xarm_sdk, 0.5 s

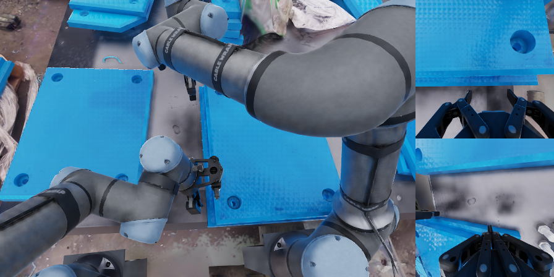R 532 -26 68, -37 -9 -92, 93 -2 -37, 0. L 219 -22 25, -4 -26 -96, -100 3 4, 87. Camera 61 6 753, 41 -9 -91, -10 -99 5
right.set_servo_cartesian([532.2, -25.8, 68.1, -158.0, 5.1, 90.7])
right.set_gripper_position(3)
left.set_servo_cartesian([218.9, -22.0, 24.7, 177.7, -15.1, -90.9])
left.set_gripper_position(846)

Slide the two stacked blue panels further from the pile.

right.set_servo_cartesian([528.8, -27.9, 28.6, -157.6, 5.5, 90.9])
right.set_gripper_position(0)
left.set_servo_cartesian([218.3, -22.2, 24.1, 177.6, -15.1, -90.9])
left.set_gripper_position(847)
